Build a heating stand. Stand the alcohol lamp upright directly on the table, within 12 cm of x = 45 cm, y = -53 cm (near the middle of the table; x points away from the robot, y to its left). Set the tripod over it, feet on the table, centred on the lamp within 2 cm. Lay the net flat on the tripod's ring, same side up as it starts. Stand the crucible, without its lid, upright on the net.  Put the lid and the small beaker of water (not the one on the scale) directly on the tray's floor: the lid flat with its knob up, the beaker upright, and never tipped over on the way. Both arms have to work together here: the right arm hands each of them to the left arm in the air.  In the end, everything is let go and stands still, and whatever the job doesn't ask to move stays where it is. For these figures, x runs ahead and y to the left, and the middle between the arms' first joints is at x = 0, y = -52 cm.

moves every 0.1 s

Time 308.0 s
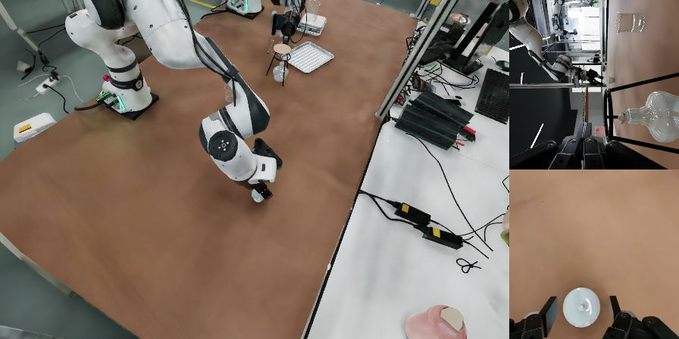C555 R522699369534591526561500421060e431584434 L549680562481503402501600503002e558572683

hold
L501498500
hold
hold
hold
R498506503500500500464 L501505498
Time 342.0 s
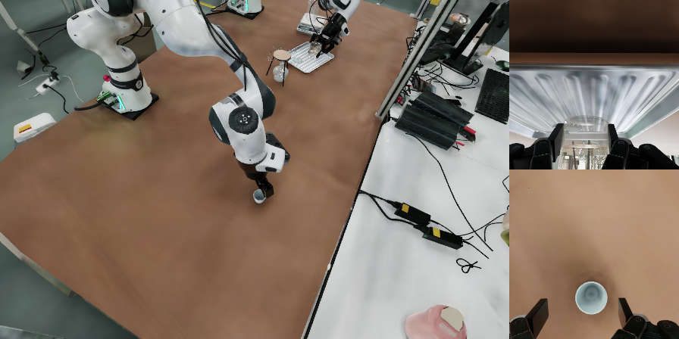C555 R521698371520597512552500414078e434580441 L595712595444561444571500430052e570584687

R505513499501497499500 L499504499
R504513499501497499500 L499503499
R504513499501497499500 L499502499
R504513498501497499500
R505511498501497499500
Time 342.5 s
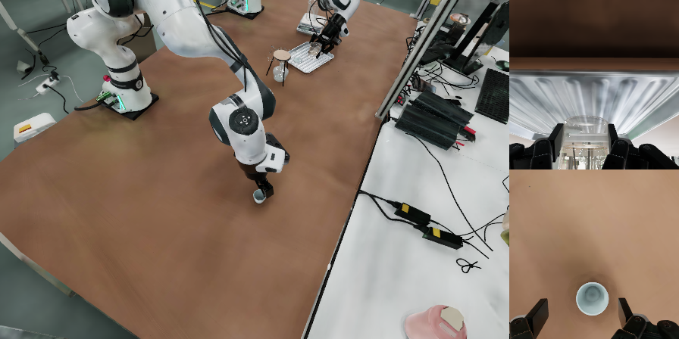C555 R521699371520597512552500415078e434580441 L595713595445562444571500430052e570584686

R505510497501497499500
R505509498
R504509498
R503509498
R503510498
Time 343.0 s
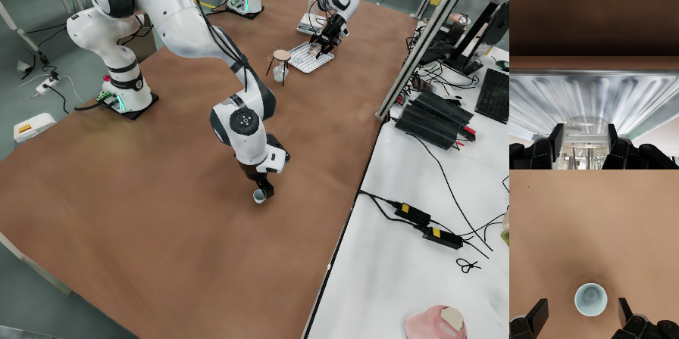C555 R521699371520597512553500415078e435580441 L594713595445561444571500430052e570585686

R503510498
R503509498
R503507499
R502505499
R502504499
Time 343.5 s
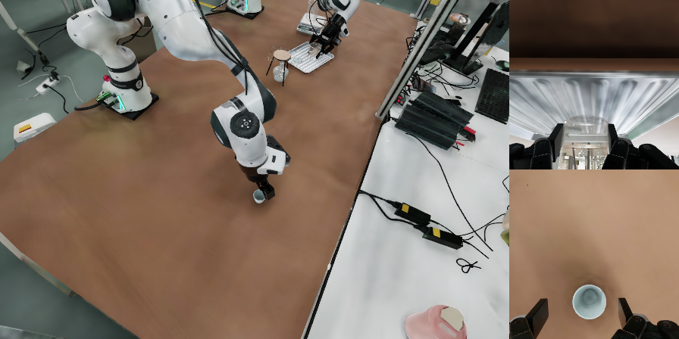C555 R522701370520597513554500416078e435582440 L595713595445561444571500430052e571585687

R501503499
R501503500
R500503500
R500503501
R501510500
R503517499
R504523498
R505527496
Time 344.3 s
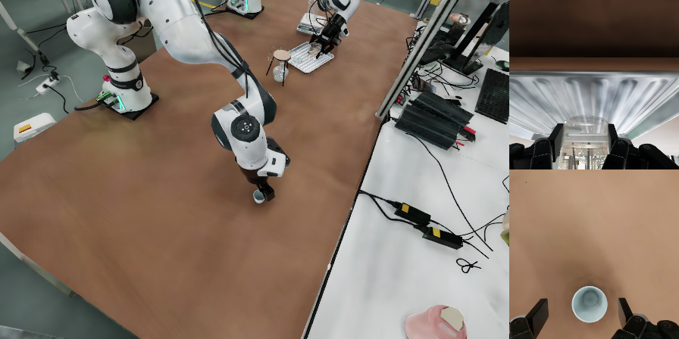C555 R522704371519597514554501416078e436583439 L595713595445561444571500430052e571585687

R505528495
R504528496
R504523496
R504519497
R504511498
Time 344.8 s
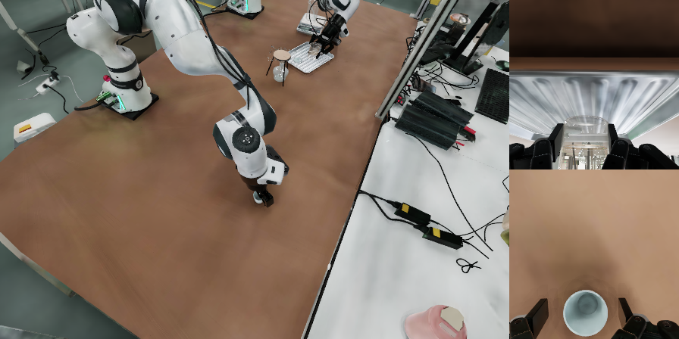C555 R522713370519597514554501416078e438588437 L595713595445561444571500430052e571585687

R504506498
R503503498499500498460 L500500500500500500529
R503502498499500498460 L500500500500500500528
R502502499500500499460 L500500500500500500528
R502503500500500499460 L500500500500500500520
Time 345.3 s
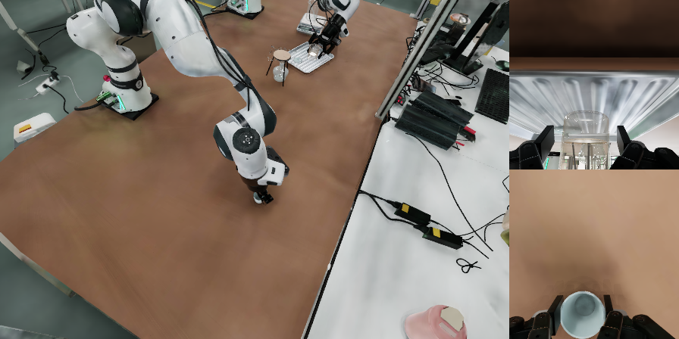C555 R523713370519597513554501416046e438589436 L595713595445561444571500430076e571585687

R501503500500500499460 L500500500500500500508
R501503500500500499460
R501503500500500499460
R501503500500500499460
R501503500
R501503500
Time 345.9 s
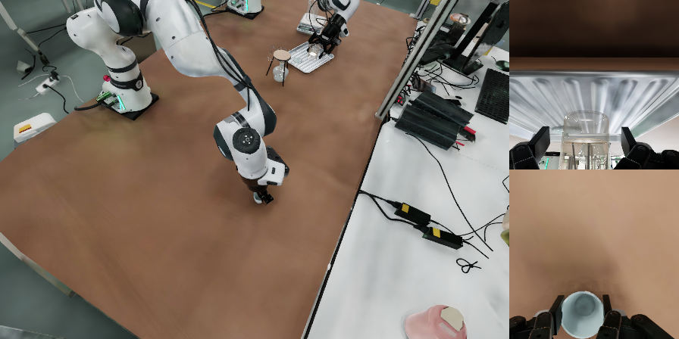C555 R523713369520597513554500416045e438589436 L595713595445561444571500430080e571585687

R501503500
R501503500
R500493502 L505494505
R500483503 L510488511
R501464507 L517479518
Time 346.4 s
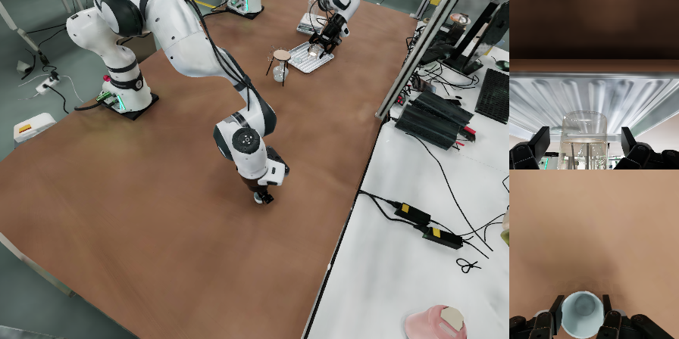C555 R523712369520597513554500416045e438588437 L596713595445561444571500430080e571584687

R501446512 L521470525
R501433531 L521457527
R499428549 L520448527
R497440574502501503490 L515435524
R495454591501502504490 L512426521
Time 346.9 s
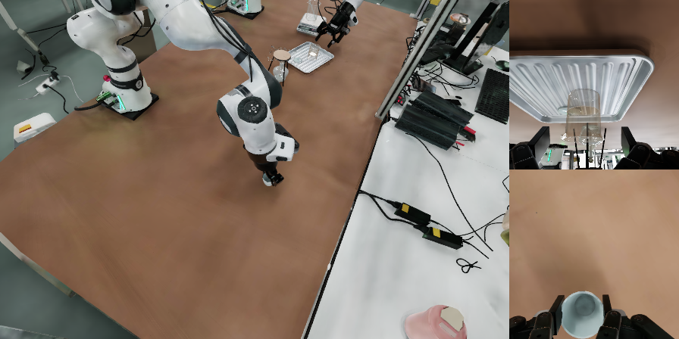C555 R529694376524596513556497417045e434578442 L604701602445561443571498430080e569579692

R493468601501502505490 L507429518503499501500
R493476602500502504490 L504435517503499501500
R493480598499503503490 L500453516503499501500
R492480594499503503490 L497469514503499502500
R492479591499503503490 L495485512502499502500
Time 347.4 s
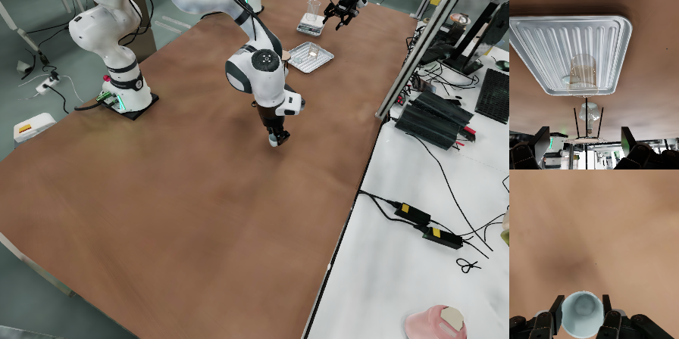C555 R534685413522596515557500418045e430565458 L609678605446561443571498430080e561569697

R493478589498503502490 L494494510502499502500
R494477588498504502490 L494498509502499502500
R494477588498504501490 L494497509
R495478588498504501490 L495496508
R495478586498503501490 L496496508
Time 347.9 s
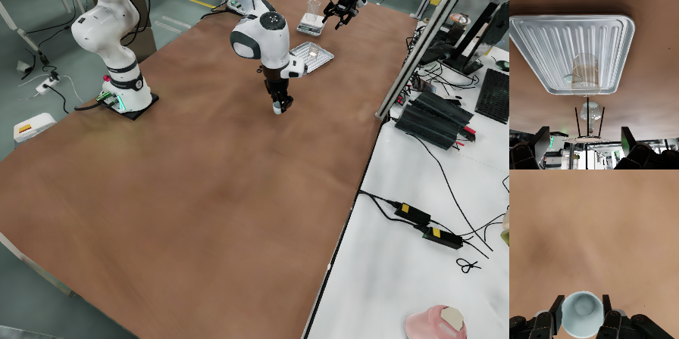C555 R538679449521597515557501418045e425558471 L608678606445561443571498430080e561569697

R496479585498503501490 L496496508
R497479584499504501490 L496495508
R498479583499504501490 L497495508
R499479582498504501490 L497495508
R500480581498504501490 L497495507
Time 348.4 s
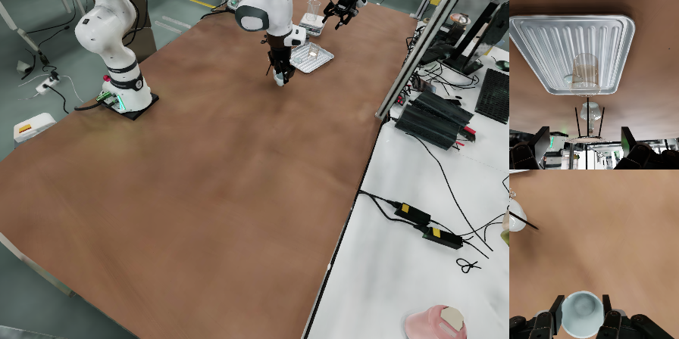C555 R542672487520597515557501418045e422555481 L608678606445561443571498430080e561569697

R502479581498504501490 L496495507
R505480581499504500490 L496495507
R507481581499503501490 L496495507
R508487581499503501490 L496495507
R510493582499503502490 L496495507
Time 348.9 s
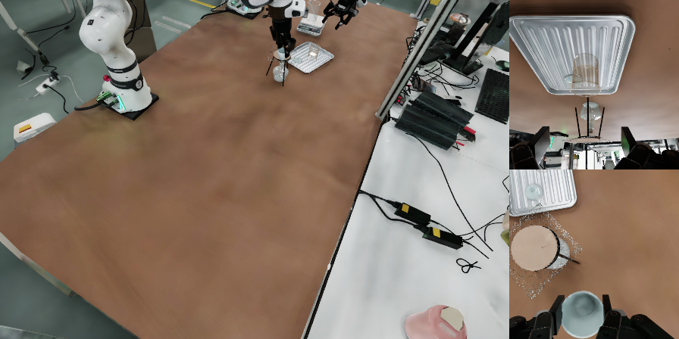C555 R544665521522596515557500418045e423556488 L608678606445561443571499430080e561568697

R512502581499504503490 L496495507
R514507579499504503490 L497496506
R513518559498504503490 L498497504
R511525540498503503490 L499499502
R508526518498504502490
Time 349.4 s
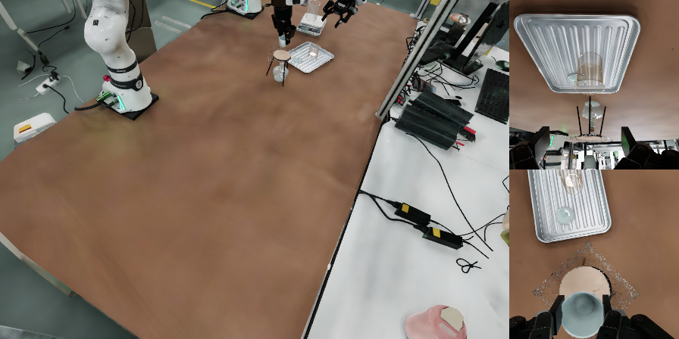C555 R547669548521597515557501418045e431561495 L607677608445561443572500431080e560567698

R507523503498504502490
R506513497498504501490
R505505496498504500490
R504499496498504499490
R503497496498504499490
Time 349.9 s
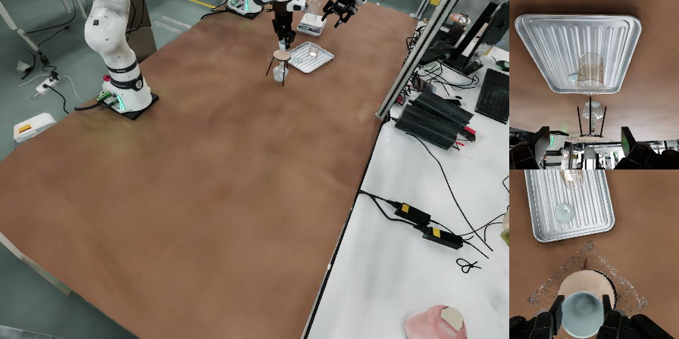C555 R548674549519597515557502418045e435564496 L607677608445561443572500431080e560567698

R503498496498503499490
R502498496498503499490
R502498496498503500490
R502499496498503500490
R501499496498503500490
R501499496498503500490
R501499496498503500490
R501499496498503500490
R501499496498503500490
R501499496498503500490
R500499498
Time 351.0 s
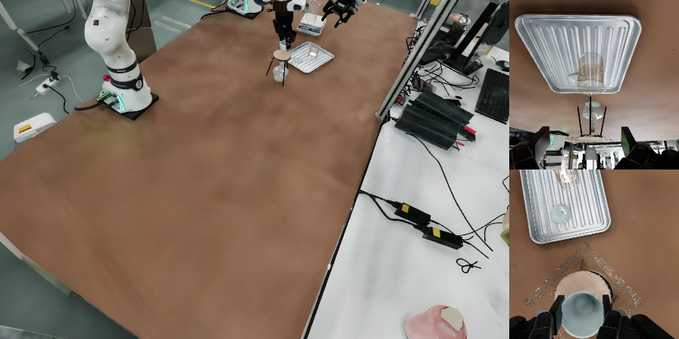C555 R549674548520597514555500417045e435564496 L607677608445561443572500431080e560567698

hold
hold
hold
hold
hold
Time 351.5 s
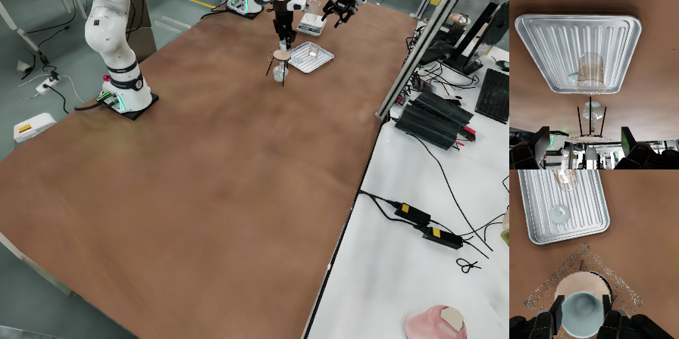C555 R549674548521597513555500416045e435564496 L607677608445561443572500431080e560567698

hold
R498500499
hold
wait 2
R499506501
R498513502
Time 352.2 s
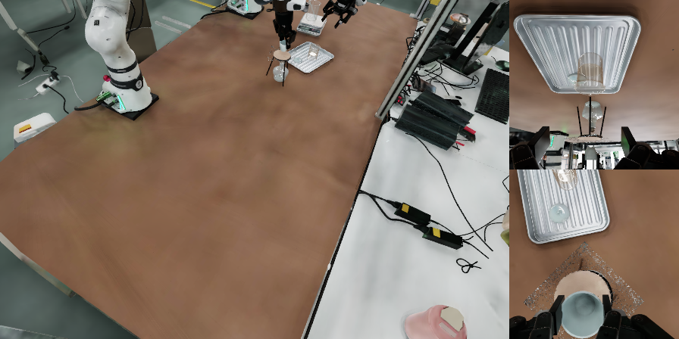C555 R549674548520597513554500416045e435564497 L607677607445561443572500430080e560567698

R498518503
R499522503
R500521502
R502519502
R502513502
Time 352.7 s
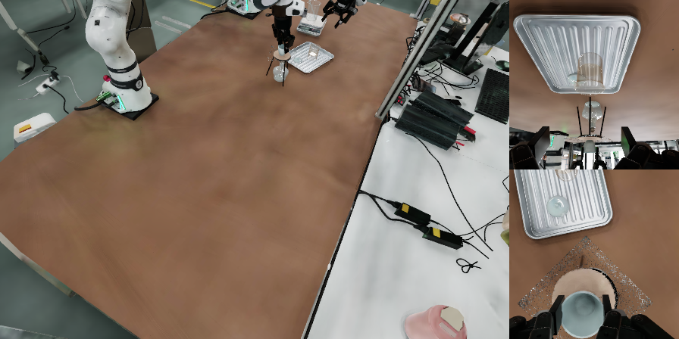C555 R548680549518598512555500416045e437566497 L607677607445561443572500430080e560567698

R502508502
R502505502
R502503502
R502503502502500498526
R502503501502500498526
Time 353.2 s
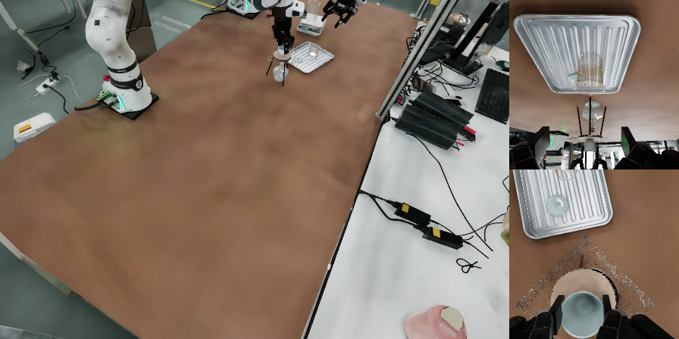C555 R548681549518598512555500416047e437566497 L607677607445561443572500430080e560567698

R502503501502500498526
R502504501502500498521
R501504501501500498508
R501504501
R501504501
R501504502
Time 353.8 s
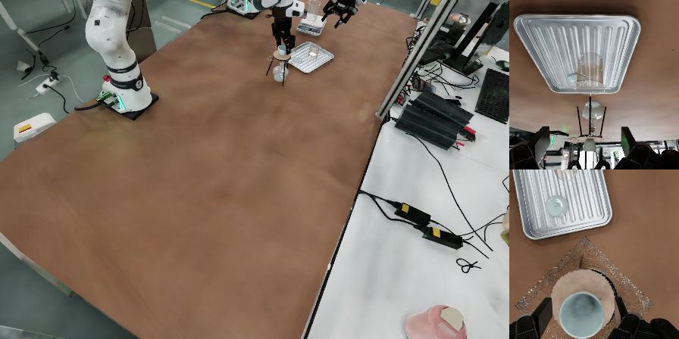C555 R548681549519598512554500416070e437566497 L607677607445561443572500430080e560567698

R501504502
R500504501
R500504501
R500504500
R498495499
R496485498
R491471494
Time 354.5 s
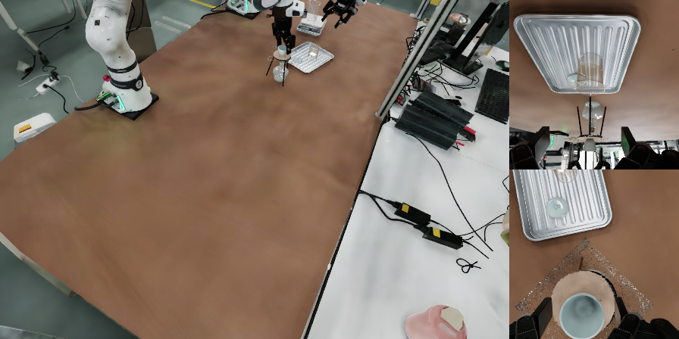C555 R549680549520597512554499416070e436566497 L607677607445561443572500430080e560567698

R486457490
R475448480
R463444471
R457449468
R454456468502498502500
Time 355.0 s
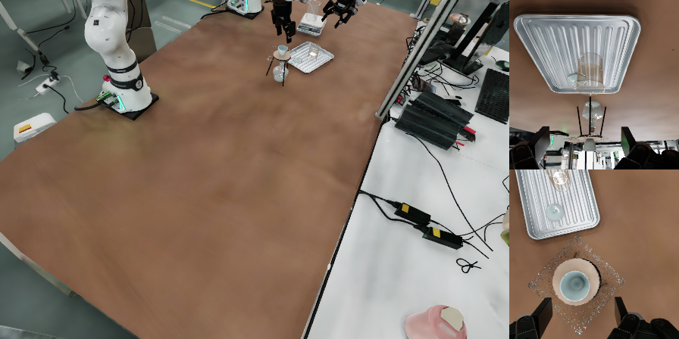C555 R544662541522597510552497415070e426558494 L607677607445561443572500430080e560567698

R459469476503497502500
R466481484503497502500
R475492493503497502500
R482499498502497502500
R486501502503497502500
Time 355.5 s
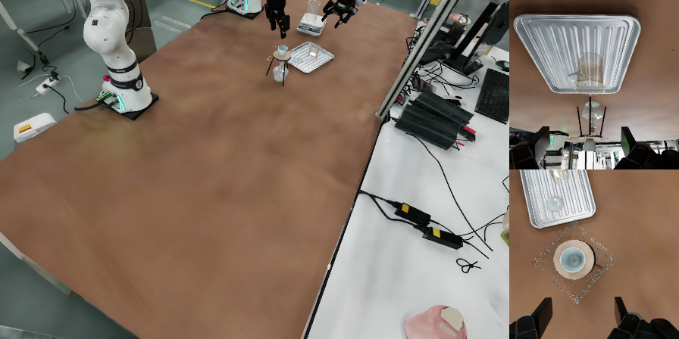C555 R538655536522597510552497415070e416553492 L607677607445561443572500430080e560567698

R488501502503497502500
R490500502503497502500
R490499502503497501500
R490499502503497501500
R490499502503497501500
R490499502503497501500
R490499502503497501500
R492498501502497501500
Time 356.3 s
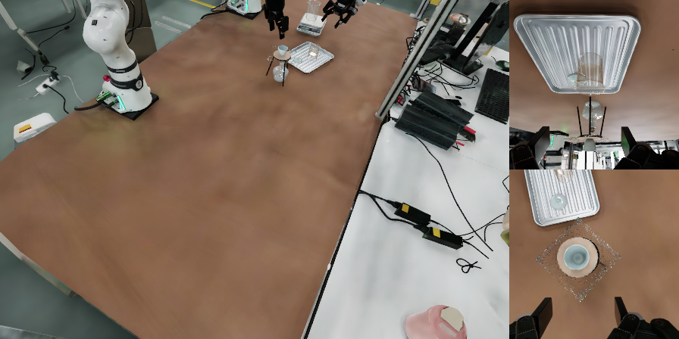C555 R536656536521597512553499415070e416553492 L607677607445561443572500430080e560567698

R494498500
R497498500
R498499501
R498499501
hold
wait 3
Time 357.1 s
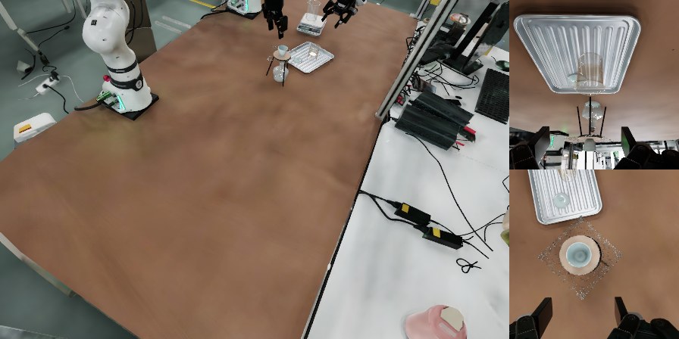C555 R535655536520597513554500416070e415552492 L607677607445561443572500430080e560567698

hold
hold
hold
hold
hold
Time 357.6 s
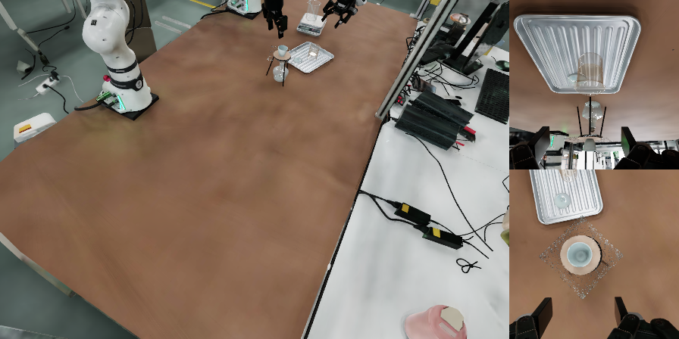C555 R535655536520597513554500416070e414552492 L607677607445561443572500430080e560567698

hold
hold
hold
hold
hold
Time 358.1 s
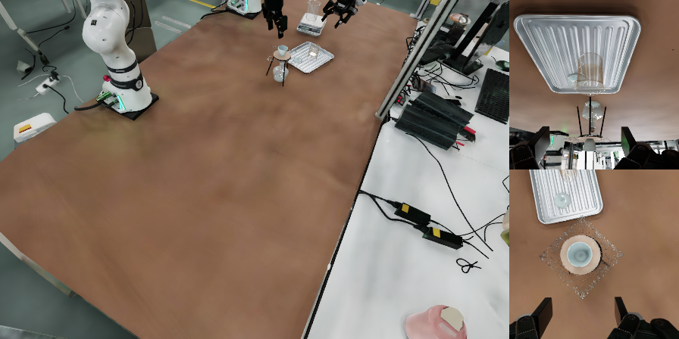C555 R535655536520597513554500416070e414552492 L607677607445561443572500430080e560567698

done
